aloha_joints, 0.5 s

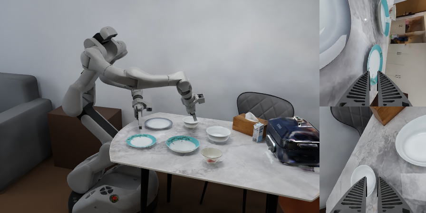R joints 21 -16 -73 -55 103 -64 -6, 572 127 109, 6 60 -80, 48 -72 -50, 30. L joints 98 15 -7 -131 -94 57 12, 244 -24 57, 42 -80 -43, 19 -38 90, 21. Camera 992 -1659 851, -33 88 -34, 94 35 0
[1.714, 0.265, -0.122, -2.286, -1.636, 1.002, 0.202, 0.17, 0.360, -0.277, -1.269, -0.964, 1.804, -1.125, -0.101, 0.25]

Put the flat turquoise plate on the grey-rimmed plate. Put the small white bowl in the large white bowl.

[1.647, 0.235, -0.019, -2.190, -1.506, 0.957, 0.142, 0.18, 0.341, -0.225, -1.344, -0.888, 1.737, -1.062, 0.001, 0.25]
